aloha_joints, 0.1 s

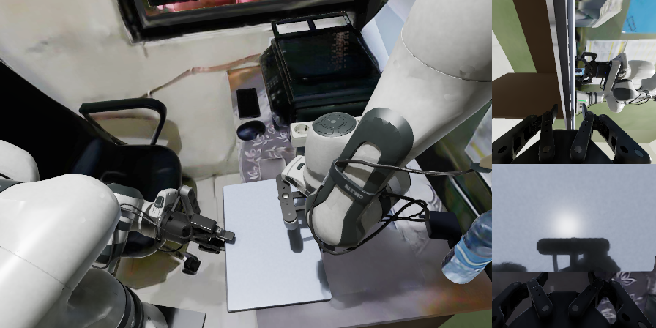R joints 33 17 5 -154 -13 171 -55, 299 -45 -1, 0 -1 -100, 97 26 0, 89. L joints -103 -68 146 -141 -17 124 66, 240 157 7, -16 -99 -2, 0 -2 100, 57. Camera -103 -2 704, 64 18 -75, 17 -98 -9
[-1.794, -1.191, 2.545, -2.465, -0.305, 2.169, 1.159, 0.64, 0.574, 0.299, 0.093, -2.694, -0.227, 2.985, -0.956, 1.00]

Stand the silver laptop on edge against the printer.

[-1.794, -1.191, 2.545, -2.465, -0.305, 2.169, 1.159, 0.61, 0.554, 0.290, 0.103, -2.698, -0.224, 2.979, -0.972, 1.00]
